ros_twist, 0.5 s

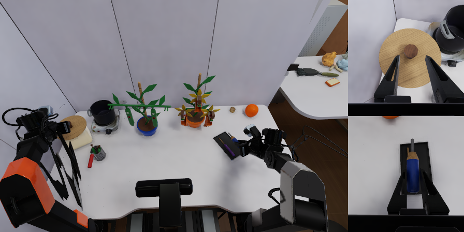R 333 -320 101, 69 38 -62, 43 -90 -8, 19. L 398 483 187, 80 17 -58, 21 -98 0, 43. Camera -88 -18 814, 64 -1 -77, -2 -100 -1

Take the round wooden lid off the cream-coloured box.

right_twist: {linear: {x: 0.031, y: -0.026, z: -0.041}, angular: {x: -0.11, y: -0.04, z: 0.06}}
right_gripper: {position: 0.000}
left_twist: {linear: {x: -0.001, y: 0.001, z: 0.000}, angular: {x: 0.00, y: 0.00, z: 0.00}}
left_gripper: {position: 0.044}
